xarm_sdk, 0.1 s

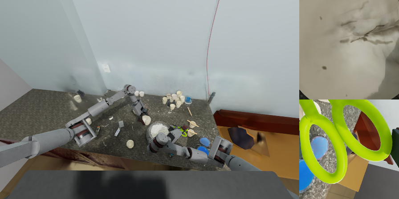R 423 -222 256, 52 -66 -54, 29 -45 84, 66. L 555 27 163, -24 -38 -90, -91 41 7, 69. Base. Camera 115 1 878, 69 0 -73, 0 -100 0
right.set_servo_cartesian([422.9, -221.9, 256.4, 122.4, -2.2, 36.7])
right.set_gripper_position(713)
left.set_servo_cartesian([554.8, 27.4, 163.2, 175.7, -26.1, -112.1])
left.set_gripper_position(755)
base.move(0.0, 0.0, 0.0)

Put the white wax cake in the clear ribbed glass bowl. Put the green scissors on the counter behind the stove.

right.set_servo_cartesian([431.3, -213.0, 264.2, 117.3, -0.7, 46.9])
right.set_gripper_position(271)
left.set_servo_cartesian([537.5, -6.8, 167.5, 176.0, -26.1, -106.4])
left.set_gripper_position(302)
